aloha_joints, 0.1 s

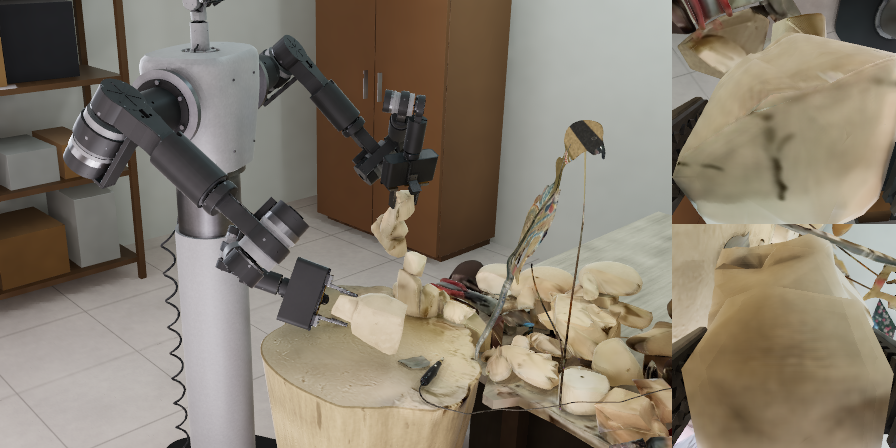R joints -36 85 -32 -108 -25 105 -1, 421 -161 130, 95 15 -28, 19 43 88, 60. L joints -130 -80 144 -112 -54 136 -33, 417 301 237, -19 21 -96, -70 -71 -2, 61. Camera 948 -1675 914, -32 88 -34, 94 34 0
[-2.263, -1.391, 2.521, -1.952, -0.937, 2.372, -0.570, 0.76, -0.622, 1.481, -0.559, -1.890, -0.428, 1.839, -0.024, 0.75]

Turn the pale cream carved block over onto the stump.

[-2.263, -1.391, 2.521, -1.952, -0.937, 2.372, -0.570, 0.25, -0.593, 1.534, -0.626, -1.893, -0.376, 1.919, -0.222, 0.24]
